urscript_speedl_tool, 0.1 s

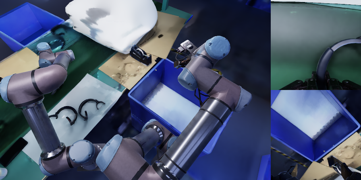R 269 615 527, -1 87 49, -100 1 -3, 87. L -636 1020 760, -5 100 -8, -52 -9 -85, 20. Camera 1048, 0 85 52, 100 0 0

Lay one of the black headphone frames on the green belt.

speedl(in_tool([0.000, 0.000, 0.000, 0.00, 0.00, 0.00]), a=5) # right
rq_move(1) # right
speedl(in_tool([0.000, 0.001, 0.000, 0.51, 0.00, 0.00]), a=5) # left
rq_move(255) # left
